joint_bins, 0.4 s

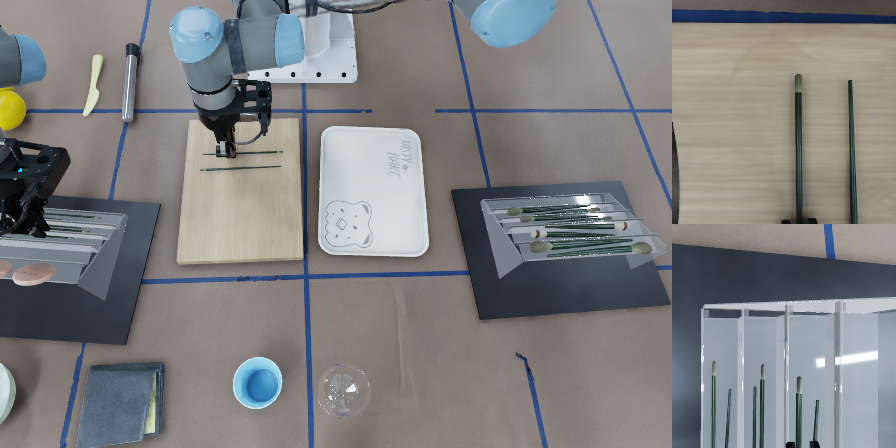R joints 49 -86 101 -63 109 -29, 520 -474 82, 26 -3 -97, 96 -11 26, 13. L joints -17 -158 -64 -93 -101 190, 328 -160 31, 0 0 -100, 100 3 0, 14. Camera 847 -13 808, -40 8 -91, 6 100 6

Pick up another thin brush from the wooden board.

130 127 133 124 129 126 26 128 128 128 127 128 128 1
